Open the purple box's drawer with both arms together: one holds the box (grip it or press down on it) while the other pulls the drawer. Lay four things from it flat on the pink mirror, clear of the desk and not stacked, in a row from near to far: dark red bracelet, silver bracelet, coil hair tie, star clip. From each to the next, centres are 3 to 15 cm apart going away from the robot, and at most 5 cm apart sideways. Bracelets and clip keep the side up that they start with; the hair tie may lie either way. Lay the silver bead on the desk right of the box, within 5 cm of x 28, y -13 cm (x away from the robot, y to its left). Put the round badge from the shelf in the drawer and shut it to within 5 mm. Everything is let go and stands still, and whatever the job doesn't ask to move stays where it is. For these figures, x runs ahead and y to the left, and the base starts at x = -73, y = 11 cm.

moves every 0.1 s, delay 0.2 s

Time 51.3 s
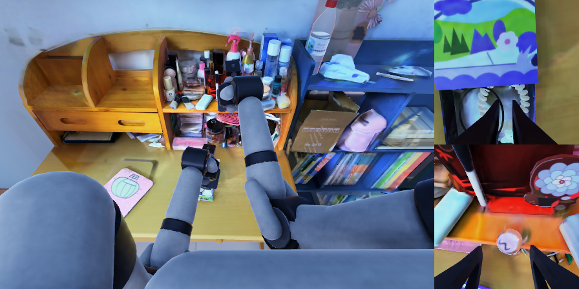C545 R510608402491564576599499513046e529591289 L490664359509593536598499478013e471610266

L497502500
L497502500
L497502500
L497502500
L497502500
L498501500
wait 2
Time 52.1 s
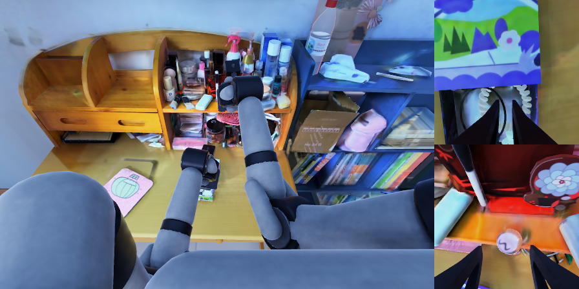C545 R510608402491564576599499513046e529591289 L490665359509593536598499479013e471610266

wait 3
L500501500
L500500500500500500495
L500500499500500500495
L500499500500500500495
L500498500500500500495
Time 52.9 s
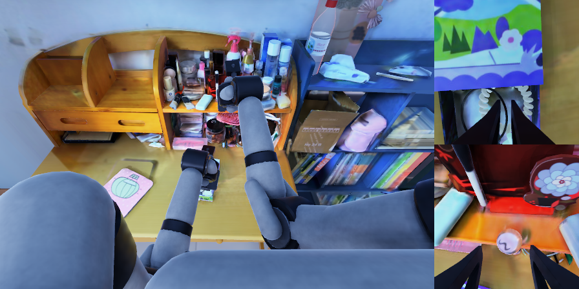C545 R510608402491564576599499513046e529591289 L489665359509593536598499479008e471610265

L500498501
L500498501
L500498500
L500498500
L500498501500500500506
L500497501
L500494499
L500491496
L500483496
L500478497
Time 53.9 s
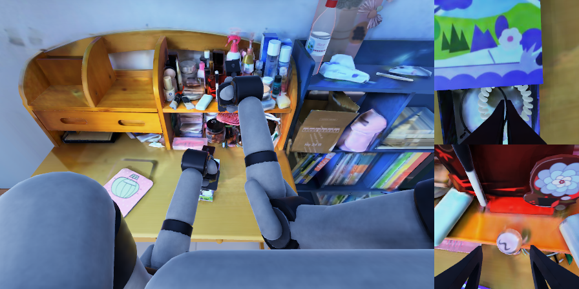C545 R510608402491564576599499513046e529591289 L490665358509593536598499479003e471610265

L501477499
L502479500
L501486500
L501491501
L501496500
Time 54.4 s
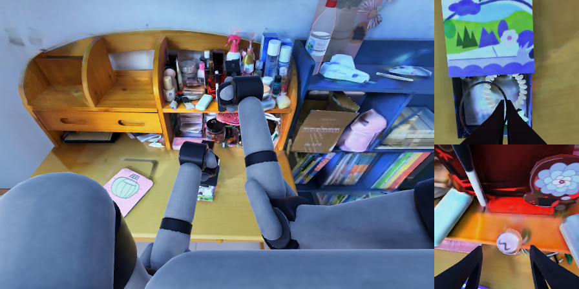C545 R510608402491564576599499513046e529591289 L489657357509593536598498480003e471610265

L501496500
L501496500
L501496500
L500496500
L500496500
L501496500
L501496500
L501496500
L501497500
L501497500
L501497500
L501497500
L501498500
L501498500
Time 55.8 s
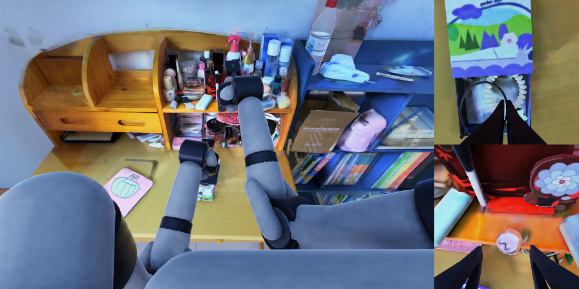C545 R510608402491564576599499513046e529591289 L489656357509593536598499480003e471610265

L501498500
L501498500
L501498500
L501498500
L500498500
L500498500
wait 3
L497499499
L494499499
L485500497500499501500
L478500495
L469501492499498500500
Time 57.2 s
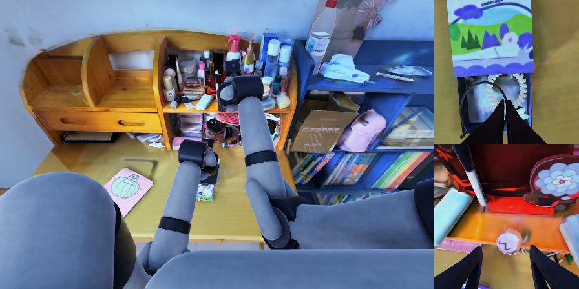C545 R510608402491564576599499513046e529591289 L488656357508593537598499479003e470610265

L465501490499497500500
L473502492
L475503491499499501500
L471502491499499500500
L463502490499497501500
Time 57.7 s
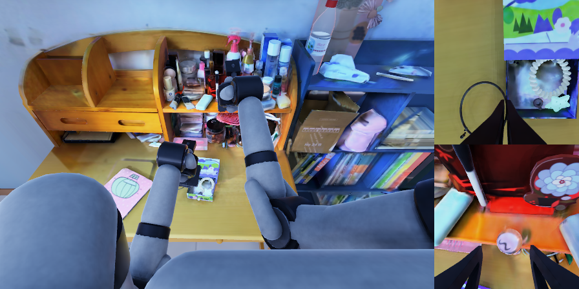C545 R510608402491564576599499513046e529591289 L474655355506593537598501483003e462610262

L463502490
L466502490499498500500e475494490
L464501490
L463500491499498502500
L464501491499498501500
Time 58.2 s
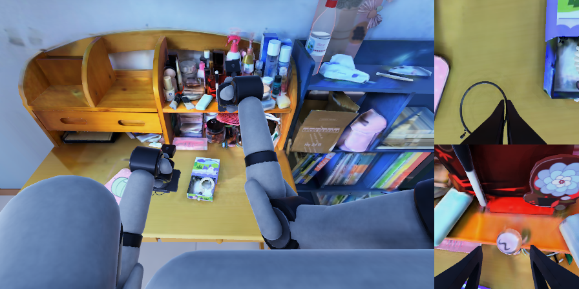C545 R510608402491564576599499513046e529591289 L457656350504593536599501486003e451609257

L466501491
L465501491500498500500
L465502491500498501500
L466502491500498501500
L465502490499498500500
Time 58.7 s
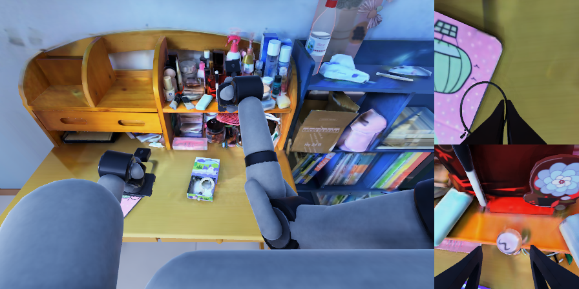C545 R510608402491564576599499513046e529591289 L439656346501594535599503490003e441606253

L463503490499498500500
L467503491499498500500
L472508491499498500500
L473512492
L477519492e489492495
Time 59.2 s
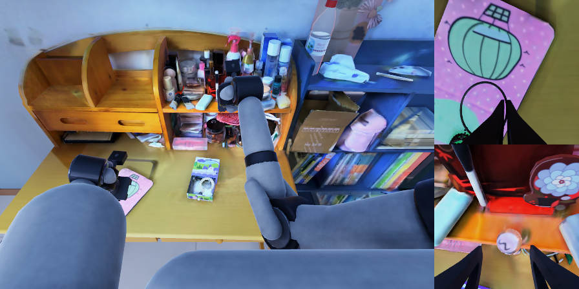C545 R510608402491564576599499513046e529591289 L422656343498594535600504494003e434602249

L483523493e492493497
L488521495
L493518496
L496509498500499501514
L497503499500499501511
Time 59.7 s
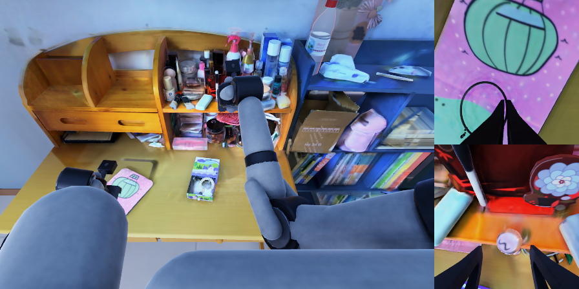C545 R510608402491564576599499513046e529591289 L414664340499594535600503494003e431600247

L498501499500500500507
hold
hold
hold
L499494500
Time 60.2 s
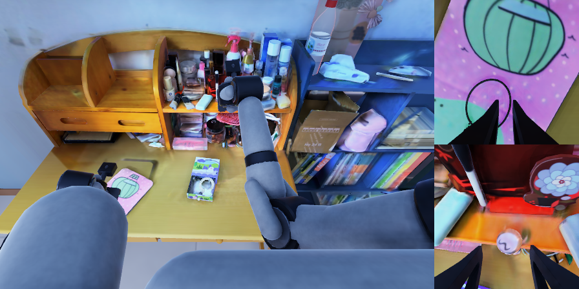C545 R510608402491564576599499513046e529591289 L413666340498594534600504495014e431600247

L499487499
L504475500500500500516
L508467501500500500516
L523476504501502499509
L532489505502502498500
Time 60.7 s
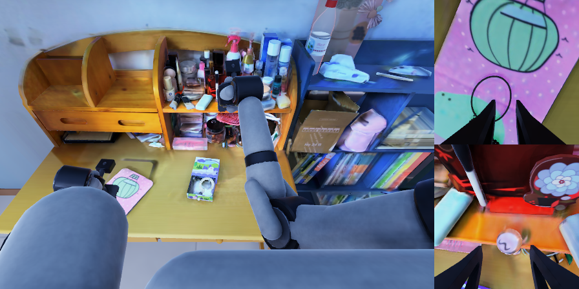C545 R510608402491564576599499513046e529591289 L414660340498594534600504495024e431599247

L538495506502503497500
L525497504e505502502
L522497504501501499500
L528496505502501499500
L539496507502503498500
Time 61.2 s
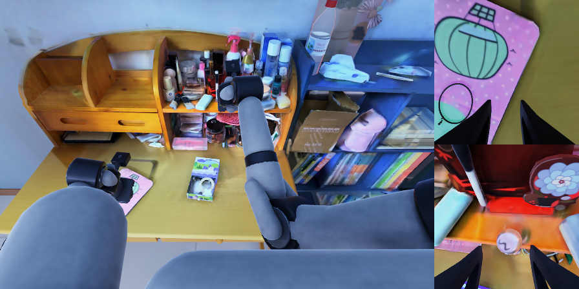C545 R510608402491564576599499513046e529591289 L427656342502593536600501491029e434602247

L525497505
L522496506502501499500
L527495507503501500500
L537495507502502498500e511504506
L524496505e504500505
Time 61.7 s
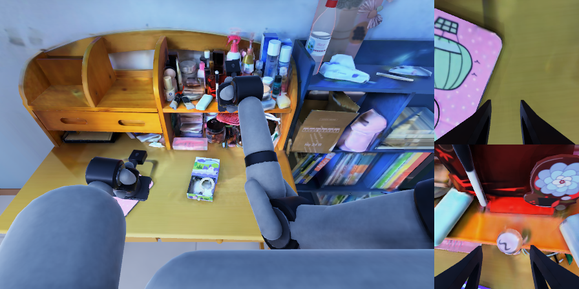C545 R510608402491564576599499513046e529591289 L441655344506592539599499487029e439605249

L523495507502502499500
L527498507502502499500
L538498507502503497500
L522496506
L521495507502501500500
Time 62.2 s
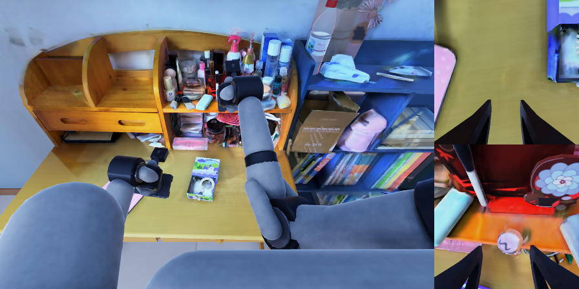C545 R510608402491564576599499513046e529591289 L458654347511591540598496483029e444607251

L528496507502501500500
L537496508503502498500
L522497506
L520497507502501499500
L527497508502502499500
